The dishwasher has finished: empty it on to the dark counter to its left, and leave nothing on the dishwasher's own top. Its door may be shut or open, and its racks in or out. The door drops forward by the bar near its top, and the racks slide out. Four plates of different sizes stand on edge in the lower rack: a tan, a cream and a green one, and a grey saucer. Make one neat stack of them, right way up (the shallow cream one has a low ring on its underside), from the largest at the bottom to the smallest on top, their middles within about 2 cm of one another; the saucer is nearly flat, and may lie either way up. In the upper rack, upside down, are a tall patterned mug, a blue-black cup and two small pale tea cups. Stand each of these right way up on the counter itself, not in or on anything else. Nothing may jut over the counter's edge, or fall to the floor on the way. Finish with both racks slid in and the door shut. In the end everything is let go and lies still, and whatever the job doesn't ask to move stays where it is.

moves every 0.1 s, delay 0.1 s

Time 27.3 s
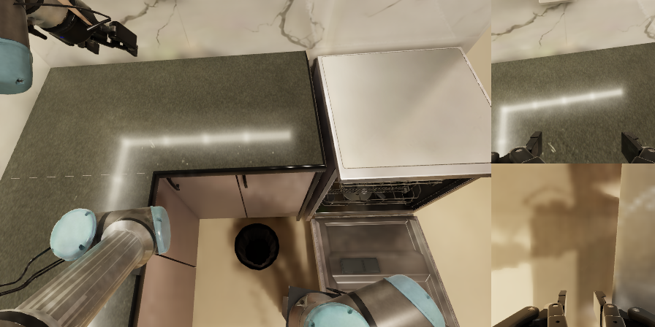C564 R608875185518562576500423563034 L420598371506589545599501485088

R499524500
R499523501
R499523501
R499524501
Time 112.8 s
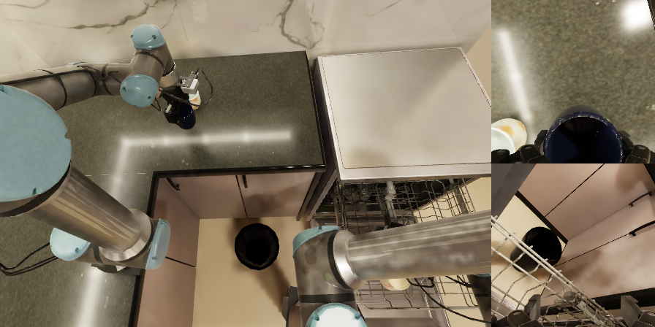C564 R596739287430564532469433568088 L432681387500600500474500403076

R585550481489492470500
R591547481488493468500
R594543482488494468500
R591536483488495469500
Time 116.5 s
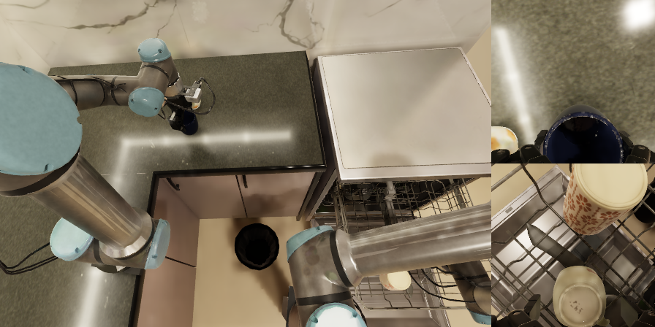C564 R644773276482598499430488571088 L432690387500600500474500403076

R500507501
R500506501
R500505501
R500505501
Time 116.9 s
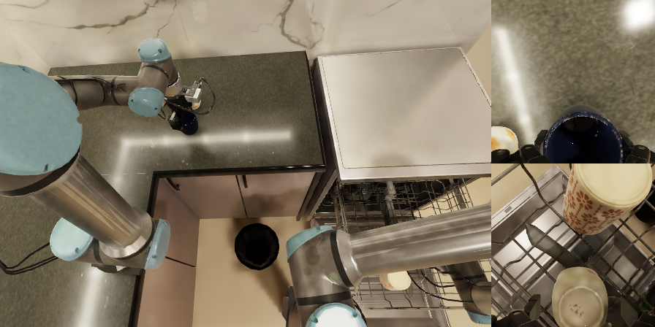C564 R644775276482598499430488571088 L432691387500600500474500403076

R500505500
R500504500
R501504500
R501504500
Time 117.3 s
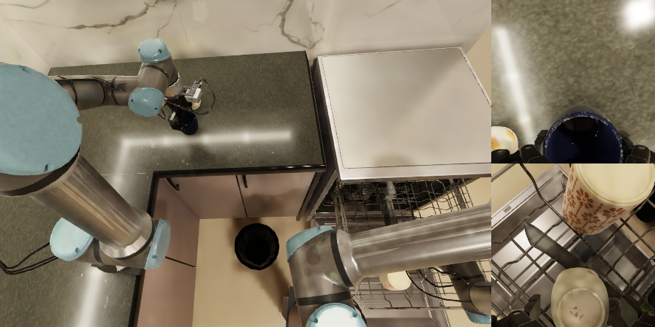C564 R644776276482598499430488571088 L432691387500600500474500403076

R501504500
R501504500
R501504501
R501504501
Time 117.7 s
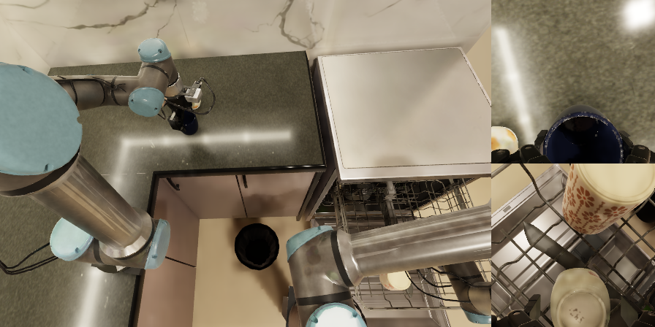C564 R644777276482598499430488571088 L432691387500600500474500403076

R500504501
R500503500
R500502500
hold
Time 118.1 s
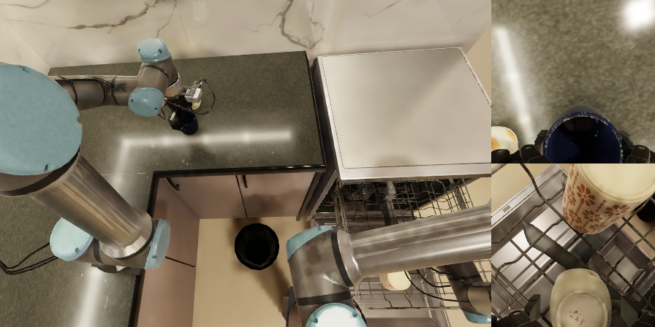C564 R643778276482598499430488571088 L432691387500600500474500403076

hold
hold
hold
R501498501500500500460 L500501499500500500514
R501497501500500500460 L500501499500500500512
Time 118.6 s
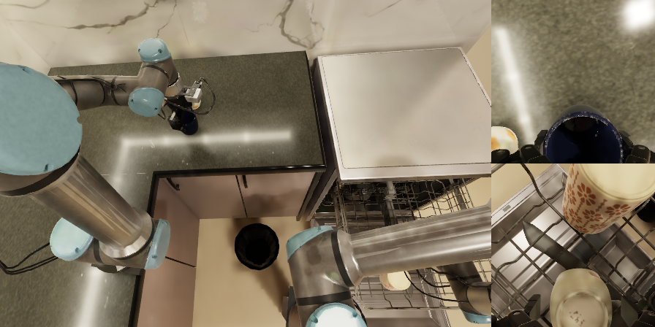C564 R643778276482598499430488571088 L432691387500600500474500403076

R501497501500500500460 L500501499500500500512
R501497501 L500501499499500500512
R502497501500500500460 L500501499499500500511
R501496500500500500460
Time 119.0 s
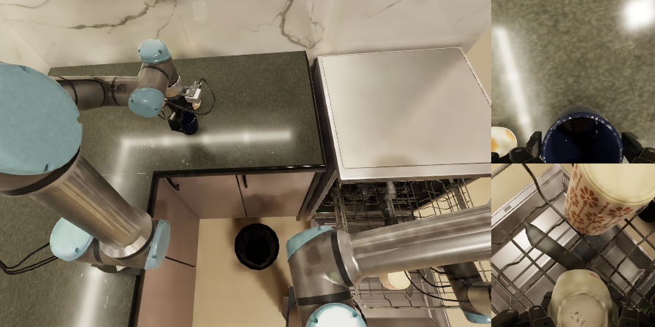C564 R644778276482598498430488571063 L432691387500600500474500403088

R501493500500500500460 L500497501
R502489500500500500460 L500494501
R502483500 L500491501
R502479500 L500488501
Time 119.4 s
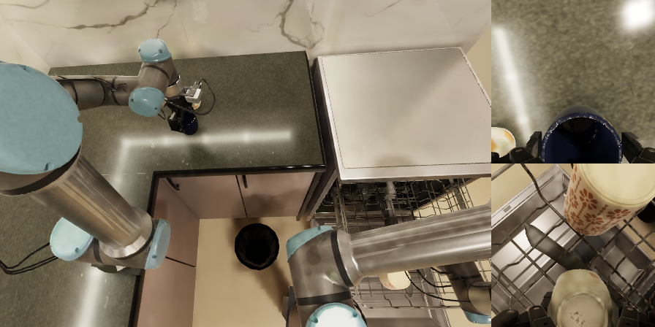C564 R644777276482598498430488571063 L432691387500600499474499403088

R503476500 L500485501
R503476500 L500485501
R503475500 L500484501
R503475500 L500483501
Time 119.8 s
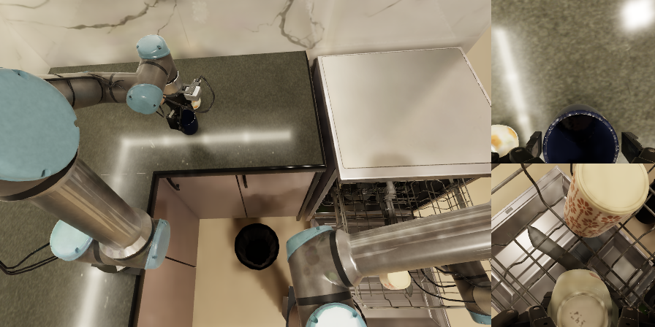C564 R644772276482598498430488571063 L432688387500600499474499403088

R503474500 L500483501
R503473500 L500482501
R503473500 L500482501
R502476500 L500484501
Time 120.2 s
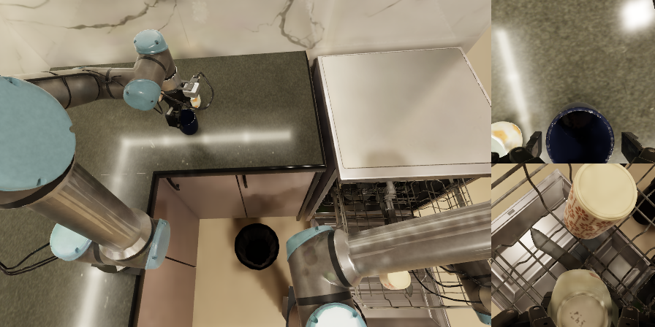C564 R644765276482598498430488571063 L432684387500600499474499403088

R502476500 L500483501
R502476500 L500483501
R502475500 L500482501
R503474500 L500481501
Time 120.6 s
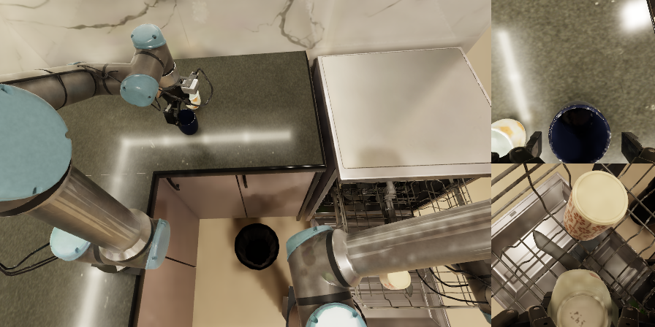C564 R645761276482598498430488571063 L432680387500600499474499403088

R503474500 L500481500
R503476500 L500482500
R502482500 L500487500
R501487500 L500491501
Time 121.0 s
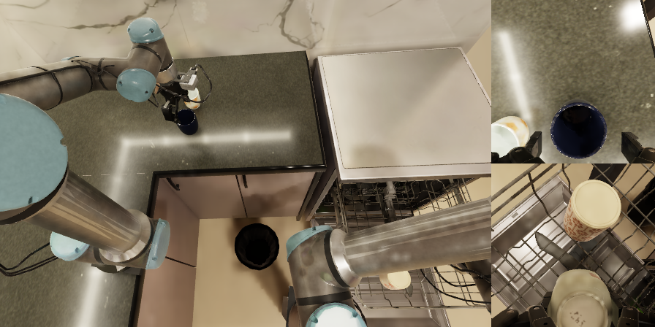C564 R645755276482598498430488571063 L432676387500600499474499403088

R501492500 L500494501
R501495500 L500496501
R501497500 L500497501
R501497500 L500498501
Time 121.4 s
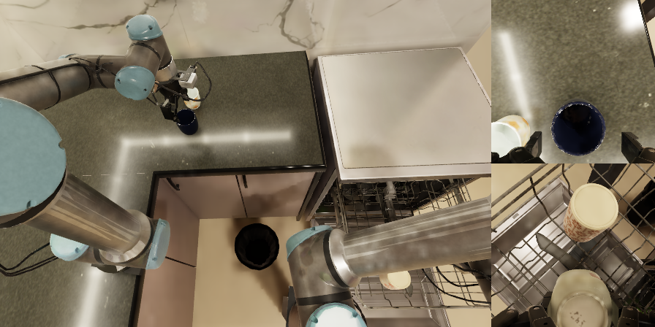C564 R645753276482598498430488571063 L432675387500600499474499403088

R501498500
hold
hold
hold
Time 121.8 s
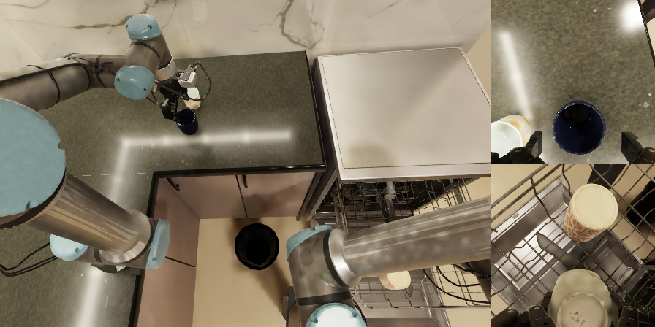C564 R645753276482598498430488571063 L432674387500600500474500403088

R497500500501500501490
R490500502501500503490
R477499504503500507490
R462497507505500512490
R446494510507501518490
R430489513509501523490
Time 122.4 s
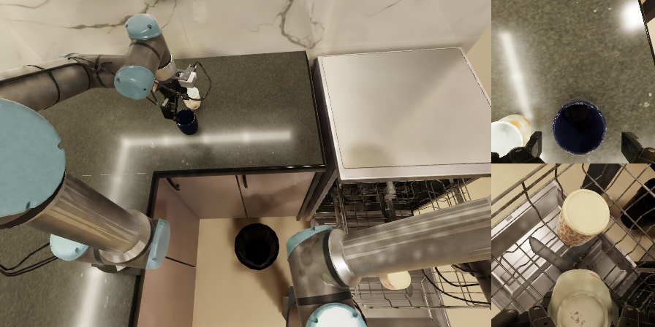C564 R641752277477597501431483570063 L432674387500600500474500403088

R416483516511502528490
R403474519512503533490
R393464522514505536490
R386453526515507539490
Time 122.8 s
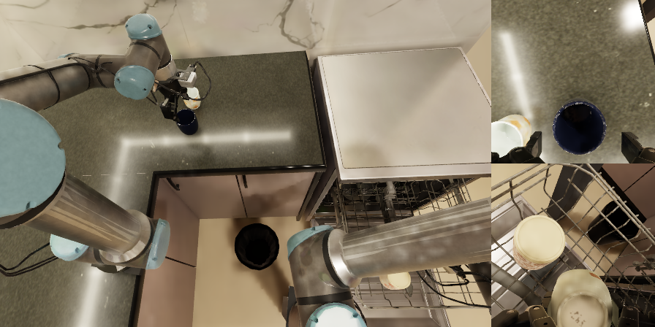C564 R622749281456589509438462569063 L432674387500600500474500403088

R382441529516510542490
R410451523512508533490
R411441526512510534490
R413431528512512536490
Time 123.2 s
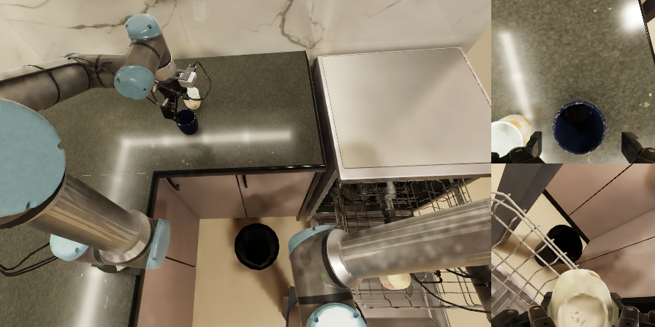C564 R595737288432569523459437566063 L432674387500600500474500403088

R410417533513516539490
R410405536513519543490
R433423529510515533490
R440418530509517534490
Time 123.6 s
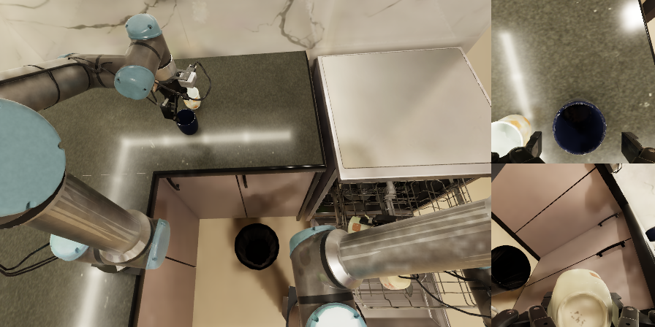C564 R574719295418542538488422561063 L432674387500600500474500403088

R447415532508518534490
R451407534507521537490
R457403536505523539490
R466404536503524539490
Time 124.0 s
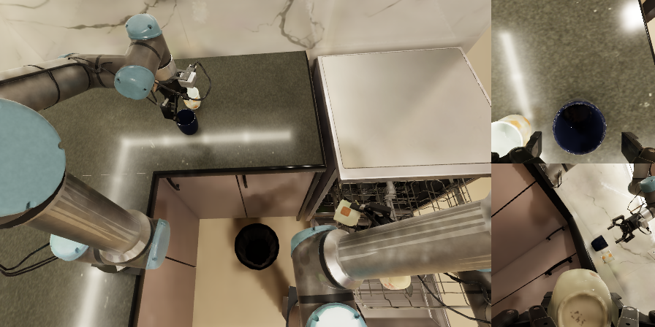C564 R560698303417514553521418554063 L432674387500600500474500403088

R476409535502524538490
R484417532500523536490
R491427529499521533490
R496437526497519529490
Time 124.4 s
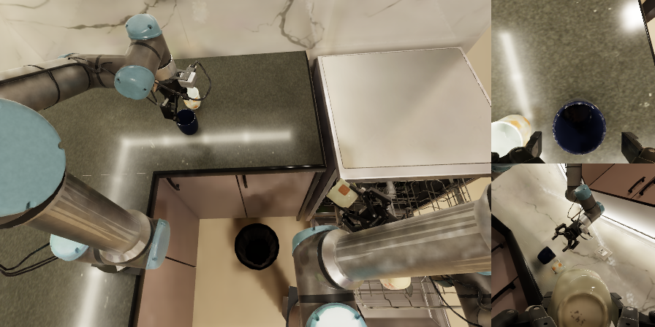C564 R553673313431485570559431543063 L432674387500600500474500403088

R500448522497517526490
R502458518496514522490
R503468514497511517490
R502478510497508512490
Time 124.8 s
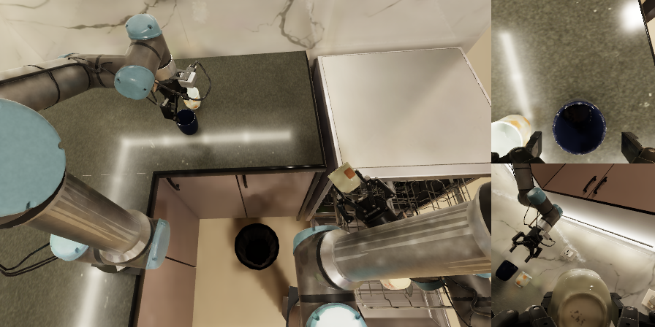C564 R553661318445473579577447535063 L432675387500600500474500403088

R502487506498505508490
R501493504499503504490
R501497502
hold
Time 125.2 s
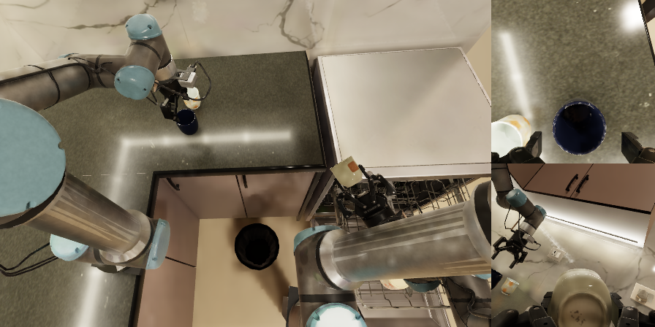C564 R553658319450471582581452533063 L432675387500600500474500403088

hold
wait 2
L505500499499500499500
L519502496497501496500
L541504490492502492500
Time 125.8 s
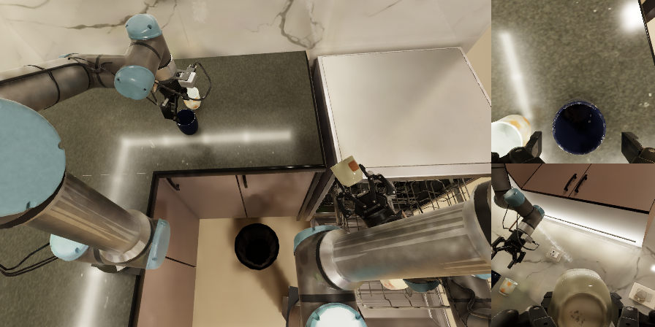C564 R554657320451471582582452532063 L432675387500600499474499403088

L567504483487503487500
L593503474480504482500
L616500462474503478500
L634494450468502475500
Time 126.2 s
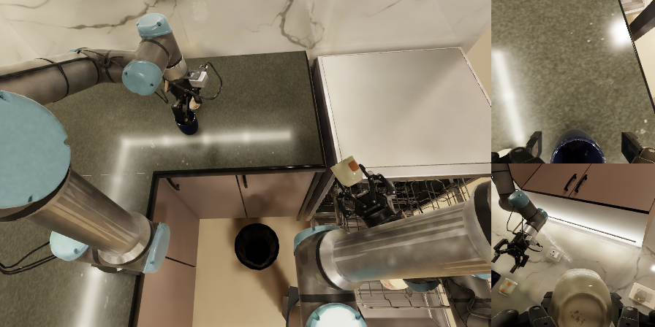C564 R554657320451471582582452532063 L446676383510599489472492404088

L607493458473501481500
L615487450469500481500
L622480442465499481500
L598482452472499485500
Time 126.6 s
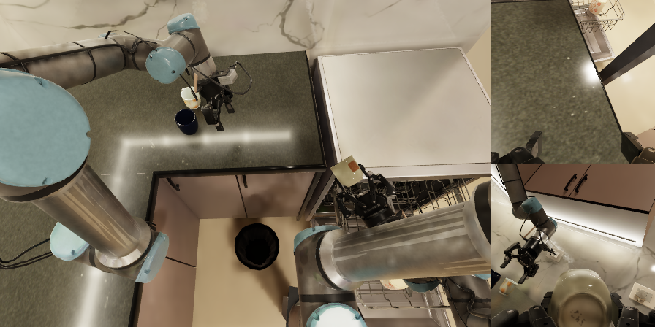C564 R554657319451471582582452532063 L478674369528588462467471410088

L609475444467497486500
L615470438464496487500
L592474450471496491500
L599470445467495492500
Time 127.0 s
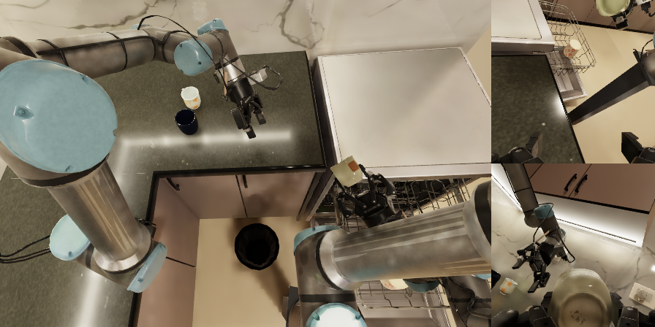C564 R554658319451471582582452532063 L504668355538570440464451420088

L601468443465494494500
L605466441463492495500
L604466442463492497500
L594470449466492499500
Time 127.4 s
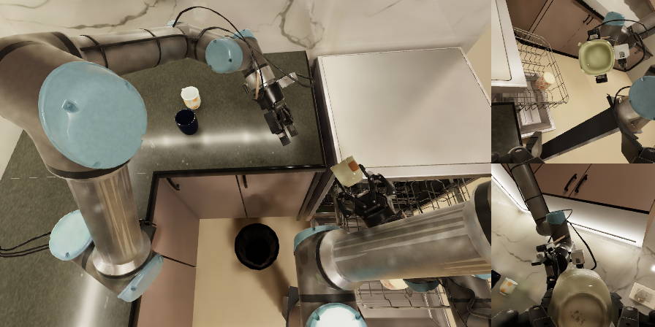C564 R554657319451471582582452532063 L528661341545548425465432436088

L578475458472493501500
L558482470479494501500
L538489481487496501500
L522494489493498501500
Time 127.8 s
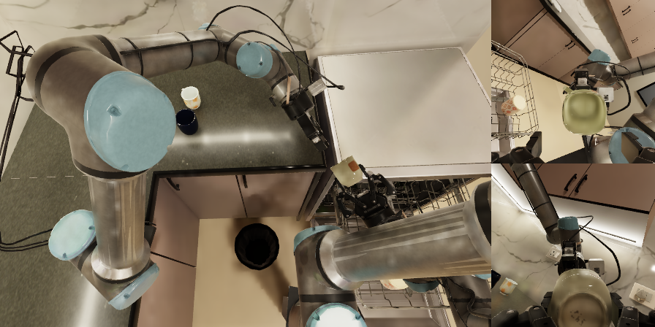C564 R554657319451471582582452532063 L544656331548532419469420449088

L512497494496499500500
L506498497
L503499499
hold
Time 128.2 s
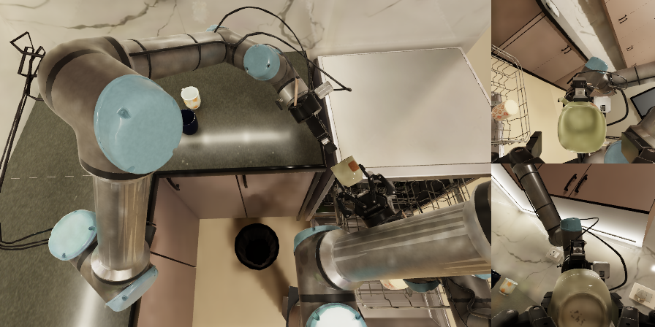C564 R554657319451471582582452532063 L548654329549529418470417453088

hold
hold
hold
hold
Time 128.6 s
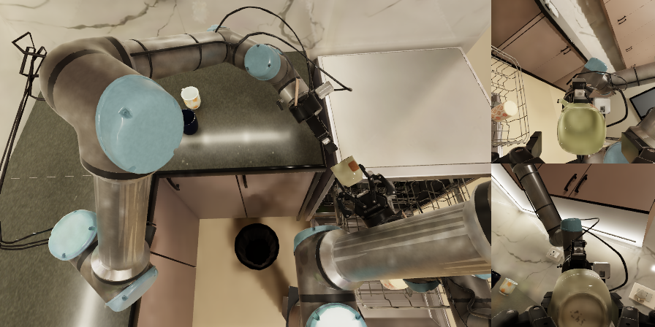C564 R554657319451471582582452532063 L548654329549528418470417453088

hold
L502502495
L504503490499500500500
L505505486
L504504487498500499500
L505504486
L506504487
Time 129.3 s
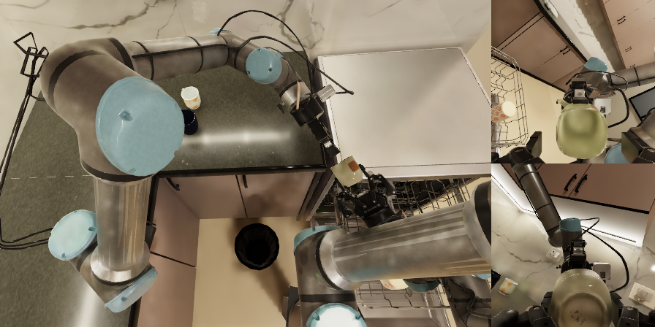C564 R554657319451471582582452532063 L549655327549528418469417454088

L507504487
L507505487
L506505488
L506505489
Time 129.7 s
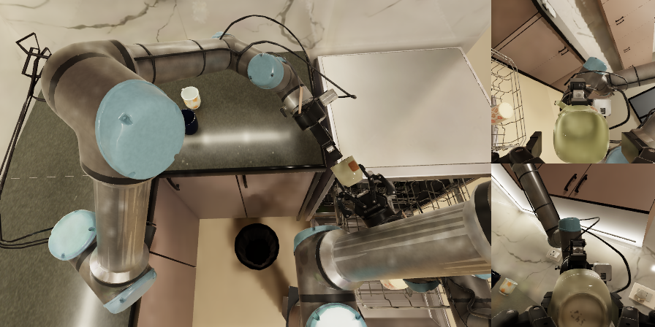C564 R554657319451471582582452532063 L551656323550527417469417454088

L505504490
L505503491
L504503492
L504503492
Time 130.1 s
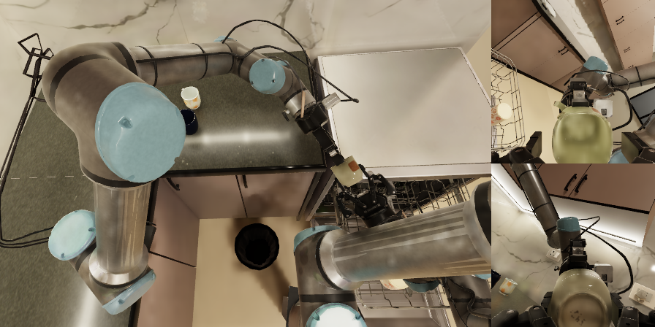C564 R554657319451471582582452532063 L552657321550527417469417454088

L503503493
L503503493
L502502494
L502502495
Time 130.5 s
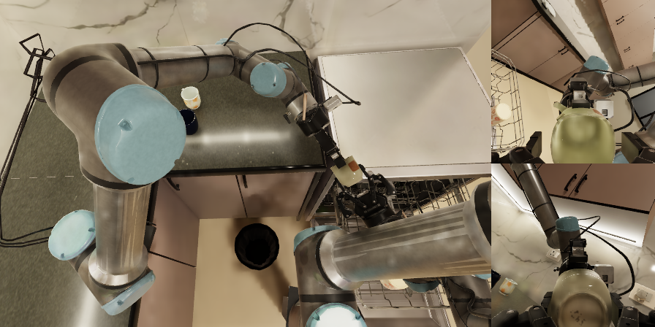C564 R554657319451471582582452532063 L553657320550527417469417454088

L502502495
L502501495
L502501495
L502501496
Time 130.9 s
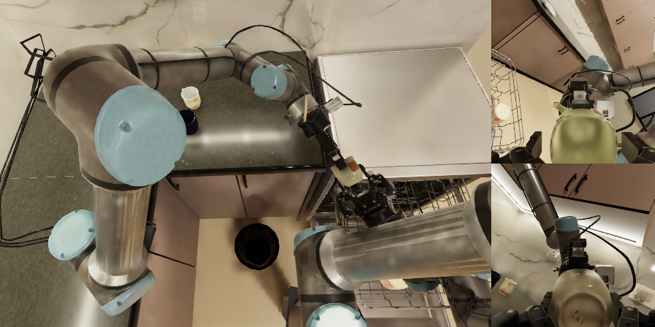C564 R554657319451471582582452532063 L553658319550526417469417454088

L502501496
L501501496
L501502496
L501502496
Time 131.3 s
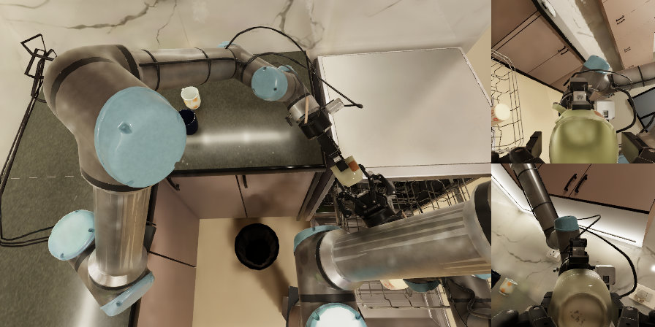C564 R554657319451471582582452532063 L554658318550526417469417454088

L501502496
L502501496
L501501497
L501501497
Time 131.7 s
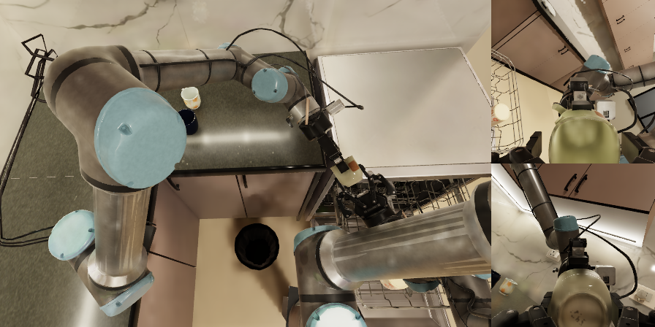C564 R554657319451471582582452532063 L554658317550527417469417454088

L500501498
hold
L499501499499500500460
L499500499499500500460
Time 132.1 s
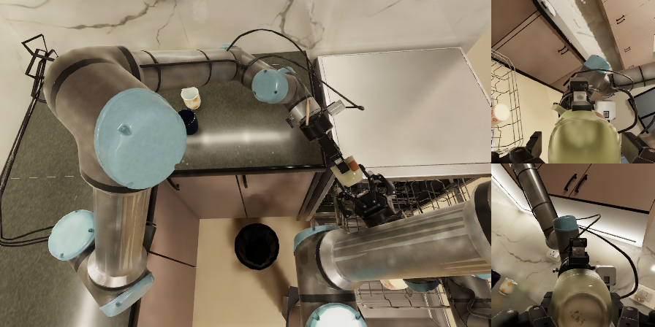C564 R554657319451471582582452532063 L555658317550526417469417454088

L499500499500500500460
hold
L500500500500500500460
L500500500500500500460
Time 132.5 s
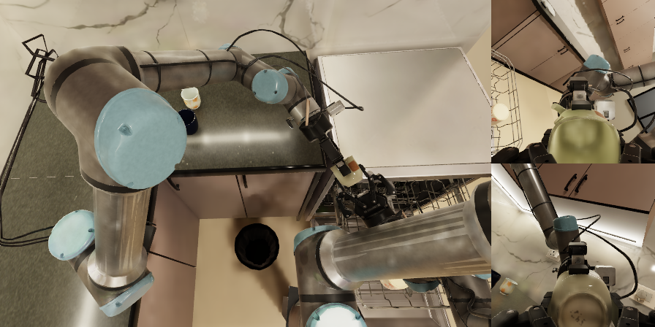C564 R554658319451471582582452532063 L554658317550526417469417455065

L500500500500500501460
L500500500500500501460
hold
hold
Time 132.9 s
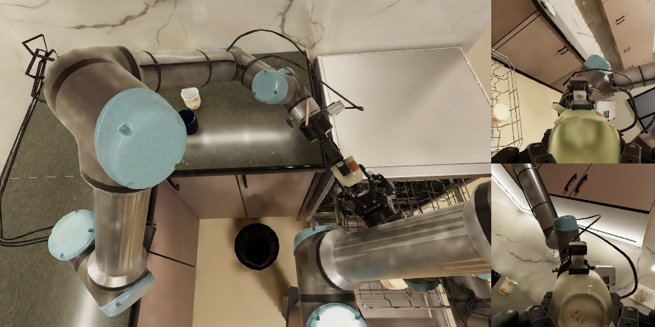C564 R554658320451471582582452532063 L554658317550526417469416455065

hold
hold
hold
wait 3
R500499500500500501525
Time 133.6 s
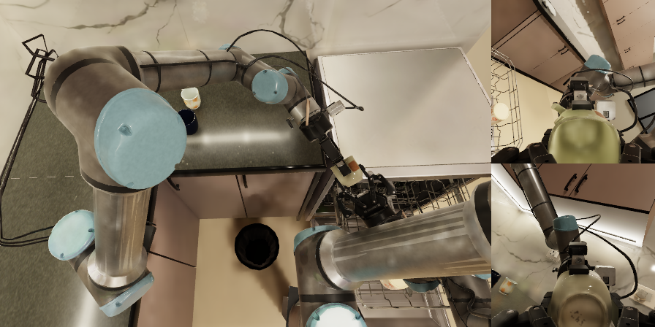C564 R554658320451471582582452532063 L555658317550526417469416455065

R500499500500500501525
R500499500500500500525
R499499500500500500525
R500501500500500500520
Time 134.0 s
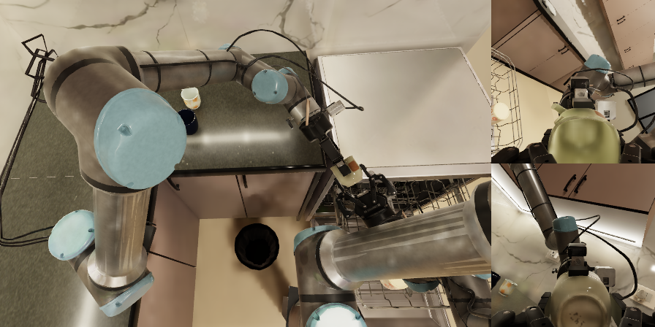C564 R554657319451471582582452532075 L554658317550526417469416455065

R500501500500500500505
hold
hold
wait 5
R502501498 L499499503
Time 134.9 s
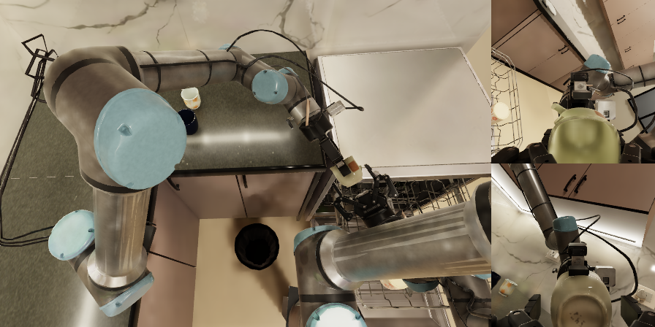C564 R553657319451471582582453532088 L554659316549527417469416455065

R503501496 L497498505
R504502494 L496497507
R504502493 L495497508
R504502493 L495497508
R504502494 L495497508
